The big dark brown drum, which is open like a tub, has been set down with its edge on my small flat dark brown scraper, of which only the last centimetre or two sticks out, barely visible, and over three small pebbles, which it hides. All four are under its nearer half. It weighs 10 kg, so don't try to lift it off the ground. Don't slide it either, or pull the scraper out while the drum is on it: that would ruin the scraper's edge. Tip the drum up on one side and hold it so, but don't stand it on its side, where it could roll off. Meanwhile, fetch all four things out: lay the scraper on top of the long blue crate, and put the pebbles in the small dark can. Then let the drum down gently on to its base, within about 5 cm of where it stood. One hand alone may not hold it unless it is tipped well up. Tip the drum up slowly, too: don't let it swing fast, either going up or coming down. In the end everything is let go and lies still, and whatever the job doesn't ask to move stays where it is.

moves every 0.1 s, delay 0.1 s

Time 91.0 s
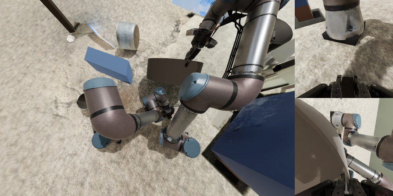C575 R551611329454546424499414448006 L545707256535569436408513464027

R500504502
R500503502
R500503502
R500503502
R500503502 L495493499
R500504502 L491484497
R500504502 L475472490499498503490
R500504502 L461460484499496503490
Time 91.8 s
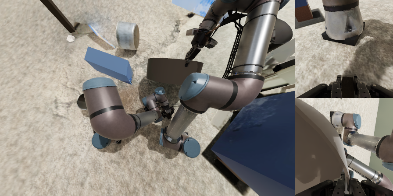C575 R551611329454546424499414448006 L544706255535569436408513464027

R500504502 L445454478499493505490
R500503502 L434450474498492506490
R500503502 L427447477498492506490
R500503502 L442459483499494504490
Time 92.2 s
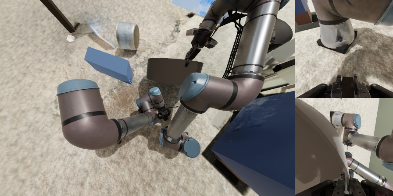C575 R551611329454546424499414448006 L533695251535569437409509459027

R500504502 L440458487499494504490
R500504502 L438455491499495503490
R500504502 L432449493499494504490
R500503502 L426444494499494504490
